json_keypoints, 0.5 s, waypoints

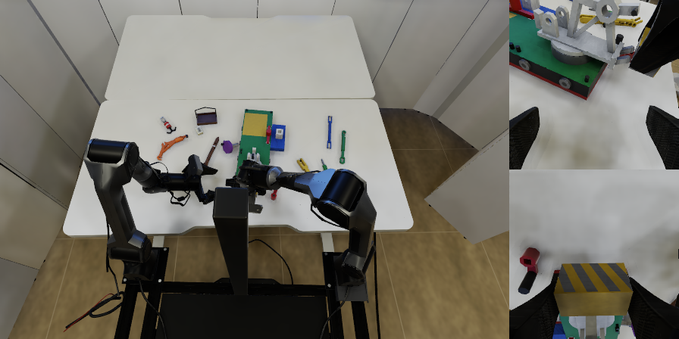R 232 -3 85, 27 1 -96, 6 100 2, 56. L 262 107 62, 25 -85 -47, -92 -36 15, 99. Camera -198 -17 968, 50 0 -87, 3 -100 2
{"right": {"points": [199.8, -3.7, 201.1, 229.6, -41.0, 84.6, 234.2, 34.9, 86.3]}, "left": {"points": [232.5, 208.3, 118.8, 207.4, 85.6, 71.0, 317.4, 128.1, 53.1]}}

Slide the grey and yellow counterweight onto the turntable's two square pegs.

{"right": {"points": [200.5, -5.0, 195.3, 229.6, -38.1, 79.2, 233.2, 25.6, 79.5]}, "left": {"points": [232.2, 208.3, 118.7, 207.0, 85.6, 70.9, 317.3, 128.2, 52.9]}}
